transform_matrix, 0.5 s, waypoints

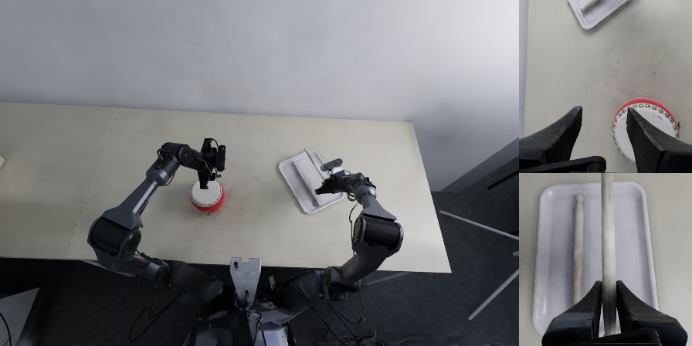R 367 -293 78, 42 24 -87, 47 -88 -1, 14. L 333 121 221, 30 -37 -88, -94 1 -33, 49. Camera -120 -38 1068, 46 1 -89, 6 -100 1
right matrix: 0.772 0.474 0.423 0.367 0.409 -0.881 0.240 -0.293 0.486 -0.012 -0.874 0.078; gripper: 0.014
left matrix: -0.128 -0.944 0.303 0.333 -0.928 0.006 -0.371 0.121 0.349 -0.329 -0.877 0.221; gripper: 0.049

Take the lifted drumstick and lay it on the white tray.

right matrix: 0.772 0.476 0.421 0.367 0.414 -0.879 0.236 -0.296 0.482 -0.008 -0.876 0.052; gripper: 0.000
left matrix: -0.121 -0.945 0.303 0.335 -0.932 0.003 -0.363 0.121 0.343 -0.326 -0.881 0.217; gripper: 0.050
